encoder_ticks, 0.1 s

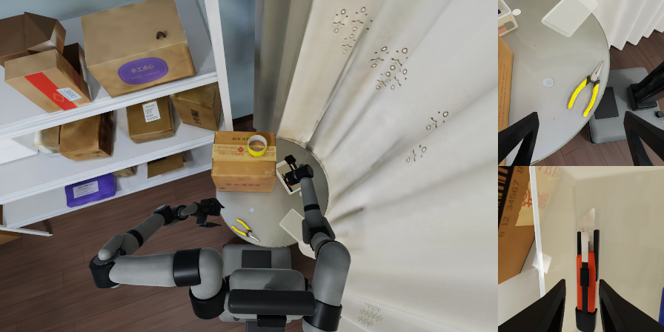R joints -10 5 -7 -77 -35 64 -65, 483 -148 42, 5 41 -91, 45 -83 -34, 28. L joints -43 84 -78 -110 20 -23 -45, 261 174 220, -10 -74 -66, -99 13 0, 73. Camera 75 49 1333, 35 0 -94, 1 -100 0
1930,2100,1972,1174,1650,2781,1308,28,1561,3001,1160,795,2272,1786,1540,73

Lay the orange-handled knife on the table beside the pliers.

1932,2095,1975,1177,1649,2778,1317,29,1560,3000,1161,796,2272,1790,1537,74
